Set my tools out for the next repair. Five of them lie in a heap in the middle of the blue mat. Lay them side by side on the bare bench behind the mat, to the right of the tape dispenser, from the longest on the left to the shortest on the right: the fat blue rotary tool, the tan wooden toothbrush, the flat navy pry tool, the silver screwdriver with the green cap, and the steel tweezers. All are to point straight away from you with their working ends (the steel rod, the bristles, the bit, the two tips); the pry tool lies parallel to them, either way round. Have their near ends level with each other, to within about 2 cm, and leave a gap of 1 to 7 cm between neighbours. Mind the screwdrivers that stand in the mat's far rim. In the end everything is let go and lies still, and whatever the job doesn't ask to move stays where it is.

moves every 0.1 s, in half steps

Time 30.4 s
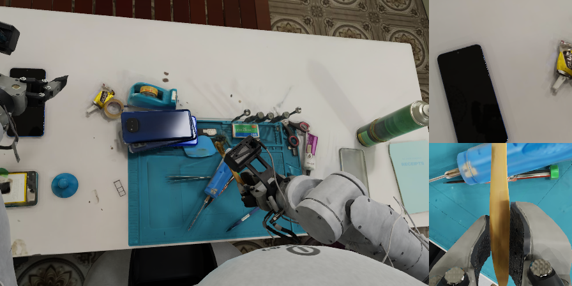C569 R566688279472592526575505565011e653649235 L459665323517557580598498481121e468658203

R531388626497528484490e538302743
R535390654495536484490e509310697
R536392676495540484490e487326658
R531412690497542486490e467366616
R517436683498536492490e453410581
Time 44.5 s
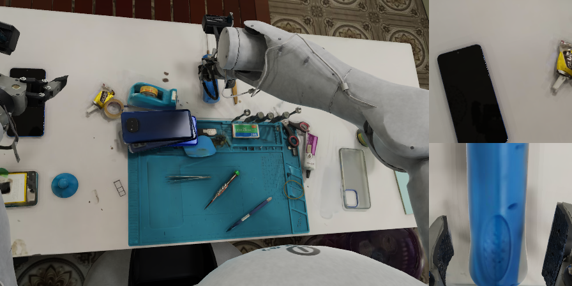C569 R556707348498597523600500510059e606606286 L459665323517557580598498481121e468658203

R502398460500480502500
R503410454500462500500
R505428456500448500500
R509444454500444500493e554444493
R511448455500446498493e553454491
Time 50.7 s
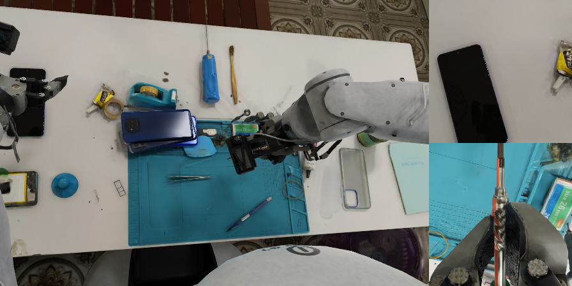C569 R571681297481598493471501596006e647581277 L459665323517557580598498481121e468658203

R530454574502558502494
R532460578502558500494
R533470582502556500494
R535478582502556500494
R537488582500558500494e510518497
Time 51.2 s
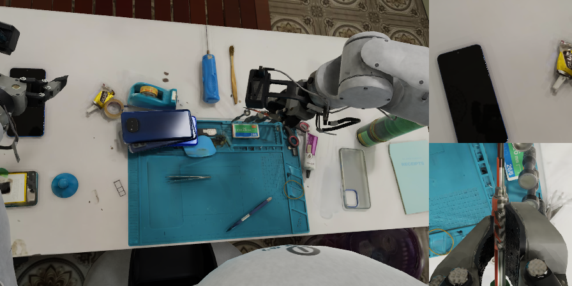C569 R579673316481598504522500598006e652579274 L459665323517557580598498481121e468658203

R537492582500558500494e506524502
R535500580500558502494
R535502580500558500494
R537508580500556500494
R535512580500556500494
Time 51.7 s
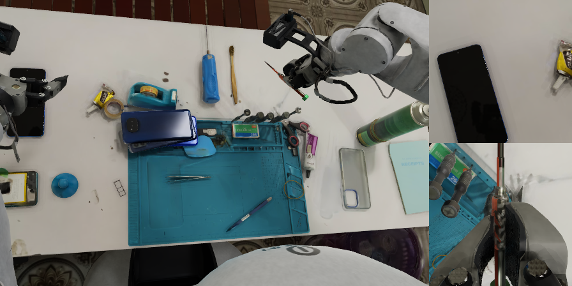C569 R589672337485598514568500573006e651584276 L459665323517557580598498481121e468658203

R534528576500558500494
R530538572500556500494e473544522
R525560556498556500494e473556520
R520574543498558502494
R511596525498554502494
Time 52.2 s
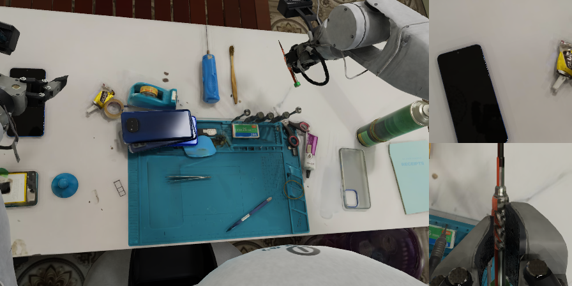C569 R596685352493598520596500529006e644594280 L459665323517557580598498481121e468658203

R507610514498552500494
R502616500498532500494
R498612494498514500494
R498594494498506500494
R498580494e474560496
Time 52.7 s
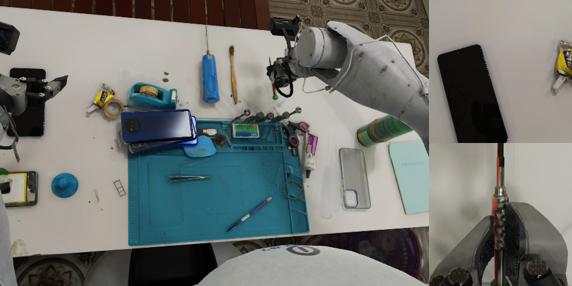C569 R597709354498598521600500510006e636609282 L459665323517557580598498481121e468658203

R498556496e482548495
R498544494
R498524498
R500514500
R500506500500500500519
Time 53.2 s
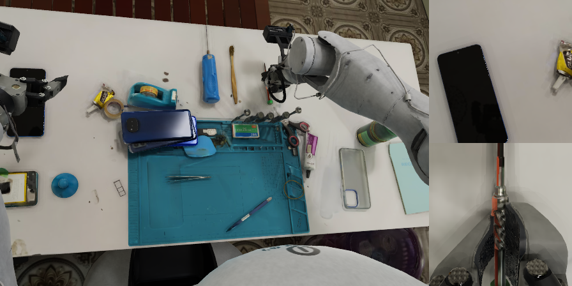C569 R597716353497598520600501509007e633615282 L459665323517557580598498481121e468658203

R498504498500500500519
R498502500500500500515
hold
hold
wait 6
R500470500
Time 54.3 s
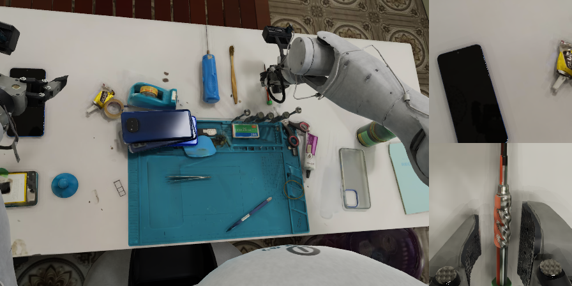C569 R597716353498598520600501509023e634614282 L459665323517557580598498481121e468658203

R500440500
R502402504502488500500
R502382504502476500500
R500380494502460500500
R497386482502448500500
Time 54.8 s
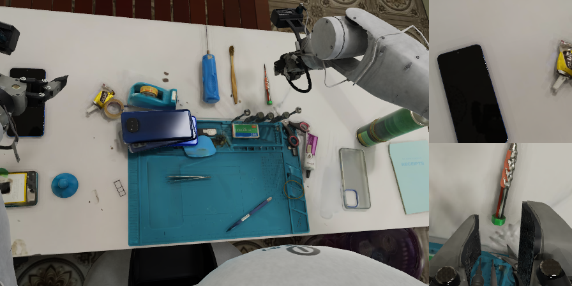C569 R596693351493598518595501531023e643601280 L459665323517557580598498481121e468658203

R497406456500444500500e558456473
R494420440502444500500e560470465
R487448419502444500500
R483466409502444500500
R486484399498444500500
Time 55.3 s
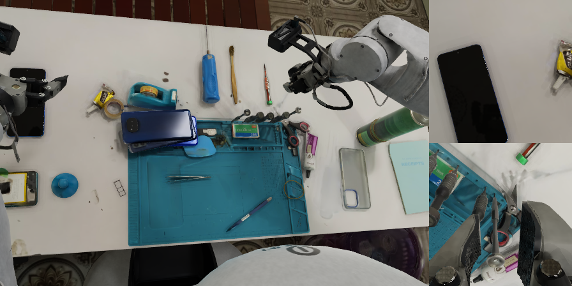C569 R593678333485598513567500574023e656594272 L459665323517557580598498481121e468658203

R488494399498444500500
R488498399500444500500e540508464
R486498399500444500500e536514466
R484504397500444500500
R484512397500444500500
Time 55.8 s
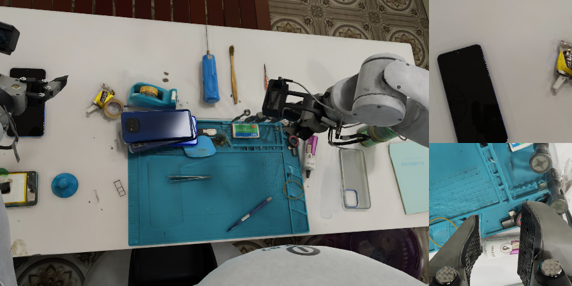C569 R588678308481598505522500598023e665595265 L459665323517557580598498481121e468658203

R486522399498444500496
R486530401498444500500
R487542405498444500500
R487550405498444500500e504534494
R489560411498444500500e498542498
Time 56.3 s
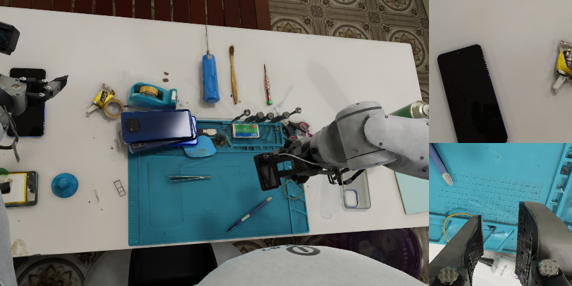C569 R585688286482598495470499596020e667599263 L459665323517557580598498481121e468658203

R485568413496444502500
R489570419496458500500
R490568423496468500500
R492556437496482500500
R493546448498492500500
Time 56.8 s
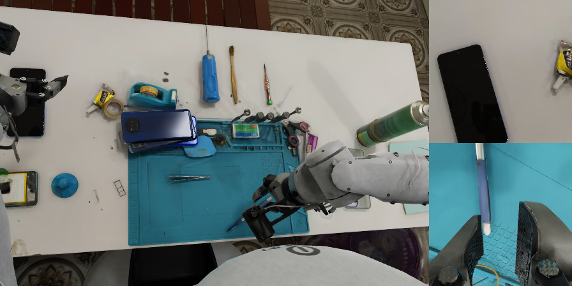C569 R582703269484598489444500583020e664607264 L459665323517557580598498481121e468658203

R496524472
R499508484
hold
hold
R502520496
R506540492
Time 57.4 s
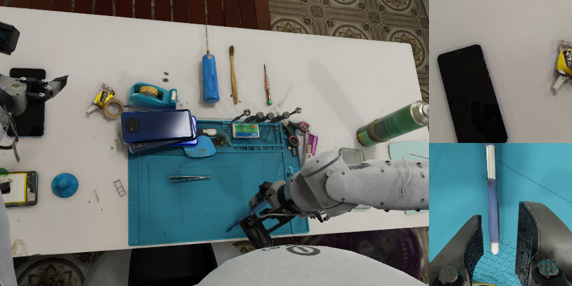C569 R582708267483598489443499582020e663610264 L459665323517557580598498481121e468658203

R509546490
R506542492
R504532496
R502524498
R500514498
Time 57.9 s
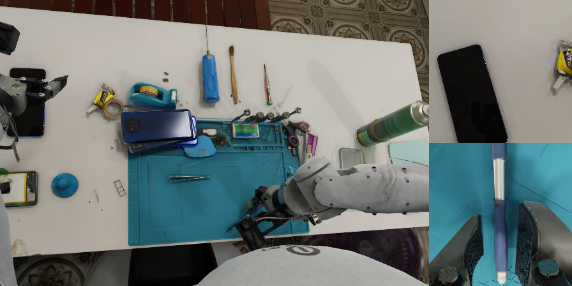C569 R583716265484598489443500582020e662614265 L459665323517557580598498481121e468658203

R502510500
R502506500498500500479
R502502500498500498479
R502502500500500498490
R502502500500500500494
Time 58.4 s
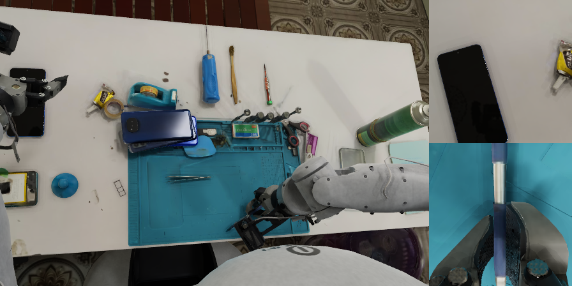C569 R582716265484598488443500582007e661614265 L459665323517557580598498481121e468658203

R502502500500500500494
R504502500500502500494
R504484500
R502466500
R498438502
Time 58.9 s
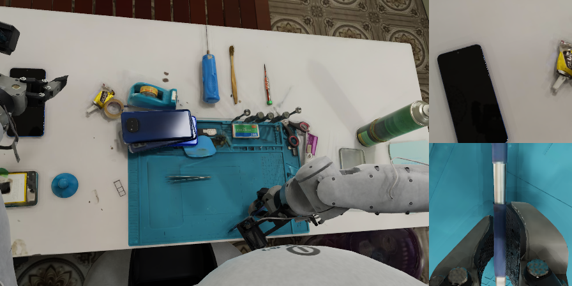C569 R583712265484598488443501582007e663613264 L459665323517557580598498481121e468658203

R498422506
R498448508
R498480508e506500492
R500496502e502508494
hold
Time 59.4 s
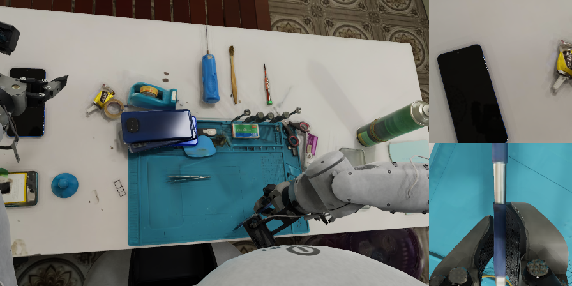C569 R583704265484598488443500582007e665609262 L459665323517557580598498481121e468658203

hold
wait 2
R501476520500502500494
R500454540500506500494
R498430566502526500494
R499418578502542500494
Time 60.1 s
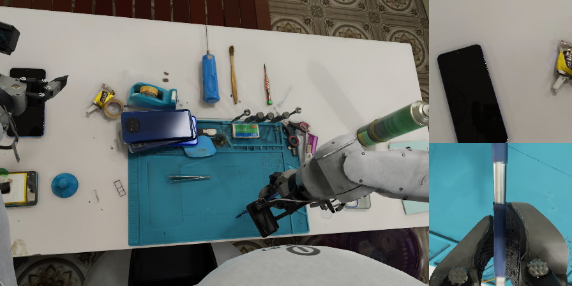C569 R583694272482598488454502589007e666605262 L459665323517557580598498481121e468658203

R499418586504550500494
R499422584504554498494
R501432586504556498494
R501440592504558500494e496490506
R498454598502558500494e489496513
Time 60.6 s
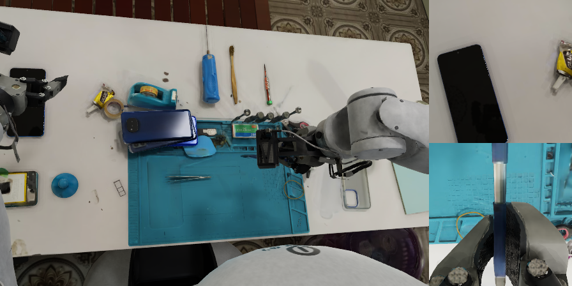C569 R583677294480598500503501600007e666599263 L459665323517557580598498481121e468658203

R496464598502556500494
R498476600502556500494
R500482604502556500494
R500492604500556500494
R500496604500556500494
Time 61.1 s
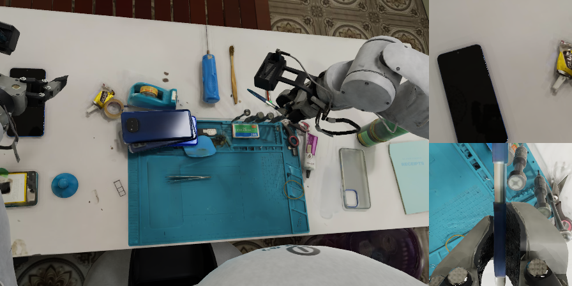C569 R584673319483598510552500585007e659598270 L459665323517557580598498481121e468658203

R500502602500558500494
R498504600500558500494
R498516598500556500494
R498528596500556502494
R499554580500558502494
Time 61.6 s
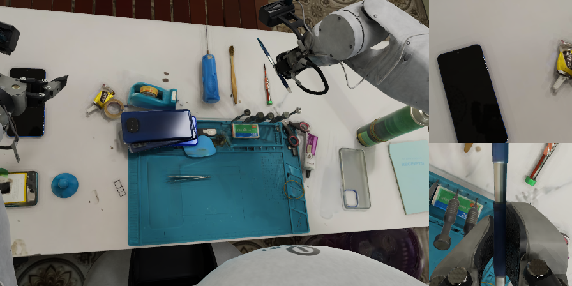C569 R585677344490598518588500547007e646602279 L459665323517557580598498481121e468658203

R498572568500558500494
R498600540498554500494
R497616522498550500494
R498620502496532500494
R496614496496514502494
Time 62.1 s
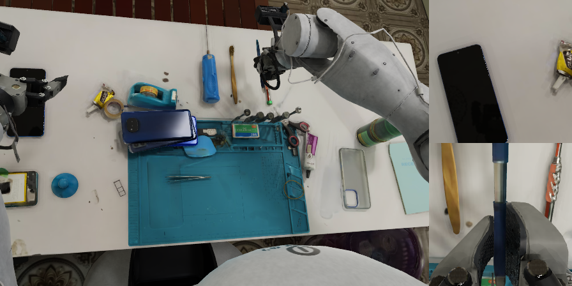C569 R585701353498598521600500510007e633615282 L459665323517557580598498481121e468658203

R498594494
R500580494e471552488
R496556496e477540491
R496542494
R496522498
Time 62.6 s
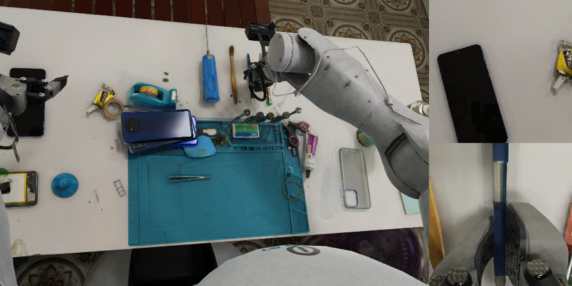C569 R585716352498598519600501508007e627624280 L459665323517557580598498481121e468658203

R500512498
R498506500500500500519
R498504500500500500519
R498502500500500500515
hold
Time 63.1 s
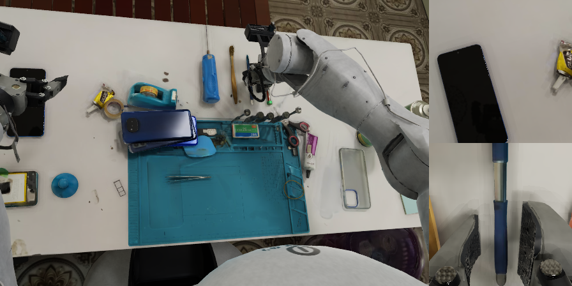C569 R585717352498598519600501508024e627624280 L459665323517557580598498481121e468658203

hold
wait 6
R498472496
R494444492
R489408487502490500500
R485390481502480500500
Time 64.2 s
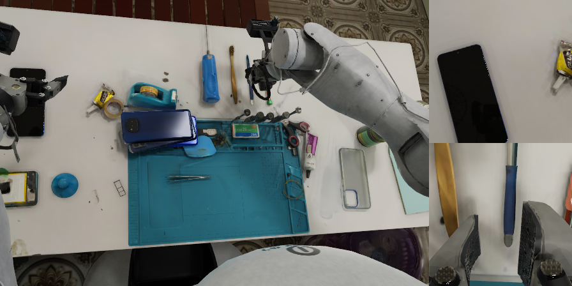C569 R583705349497598519599501512024e633619280 L459665323517557580598498481121e468658203

R481384475502462500500
R480386469502450500500
R473400450502446500500e545456493
R464414438502444500500e537464490
R451440419502444500500
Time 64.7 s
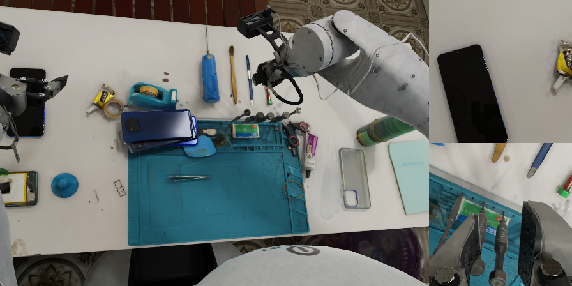C569 R575681337489598516584501555024e643608280 L459665323517557580598498481121e468658203

R449458413502446500500
R446482403500444500500
R446494403500444500500
R446512401500444498495
R448522403500446498495
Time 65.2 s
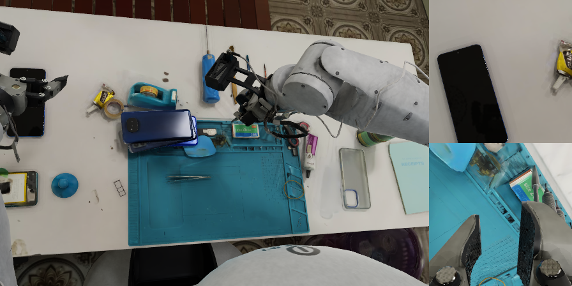C569 R561679314482598510547500588022e644606279 L459665323517557580598498481121e468658203

R447540405500444500495
R449554409498444500500
R455568415498446498500
R458576421498446498500
R468576430498458498500
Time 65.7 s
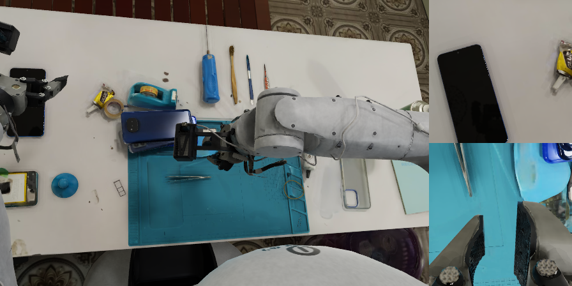C569 R548694293480598500501500600018e636612282 L459665323517557580598498481121e468658203

R473572442498472500500
R479558455498486500500
R484548463498494498500
R491526479
R498510492
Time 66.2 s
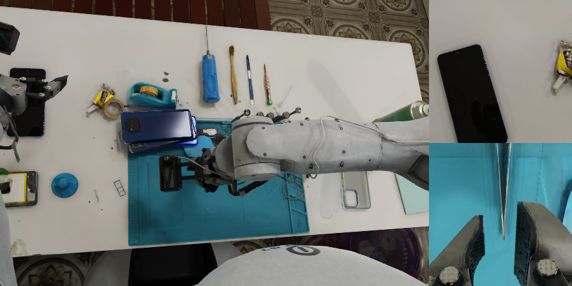C569 R543705285480598497491501600018e630618282 L459665323517557580598498481121e468658203

hold
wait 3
R498520500
R496540502
R498548498
R500544496
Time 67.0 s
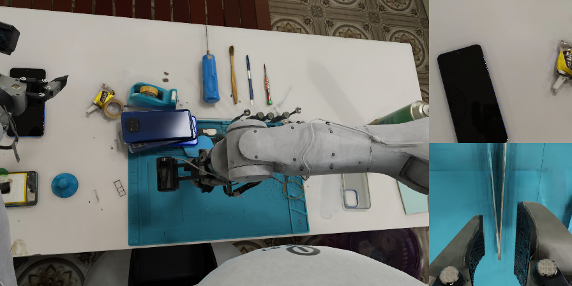C569 R543712285480598498491500600018e629620281 L459665323517557580598498481121e468658203

R500534496
R500524496
R500514498
R500508498
R500504500500500500481
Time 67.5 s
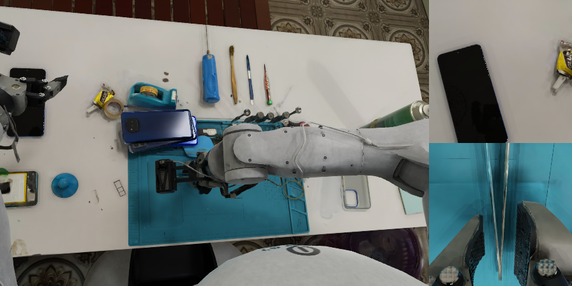C569 R543716285480598498491500600013e628622281 L459665323517557580598498481121e468658203

R500502498500500500481
R500502498500500500492
R500502498500500500494
R500502498500500500494
R500502498500500500494
R500484498
R500466498
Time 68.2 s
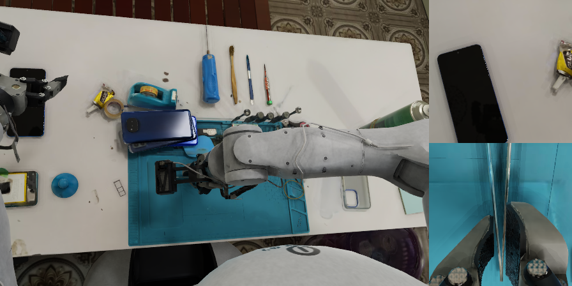C569 R543715284481598498491501600006e628622281 L459665323517557580598498481121e468658203

R500438502e520484501
R500422506e522480501
R498446504
R498478506
R502498504
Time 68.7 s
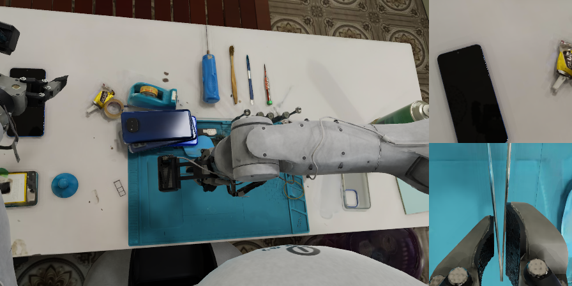C569 R543704285480598498491500600006e631619281 L459665323517557580598498481121e468658203

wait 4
R513478515500502500494
R527458526500506500494
R539434544502516500494
R547422551500526502494
R554412563502540502494
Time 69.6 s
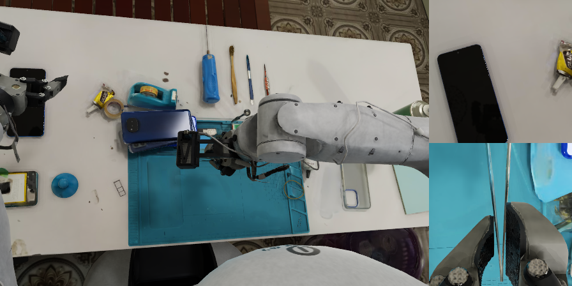C569 R552691293480598500506501600006e640612280 L459665323517557580598498481121e468658203

R562410570502550500494
R570420576502552500494
R575430583502552500494
R583450587502552500494
R587464593502554502494
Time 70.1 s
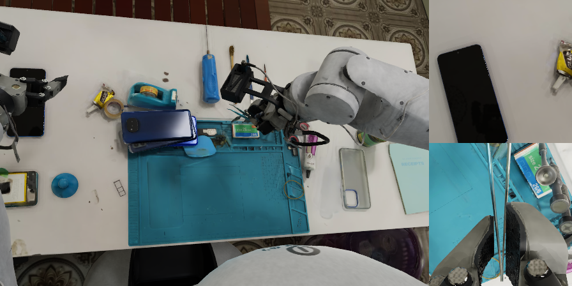C569 R571674313483598509550501587006e652605275 L459665323517557580598498481121e468658203

R591482593502554500494
R593492596502554500494e523480485
R593498594500554500494e515482491
R595498596500556498494
R591514591500554500494
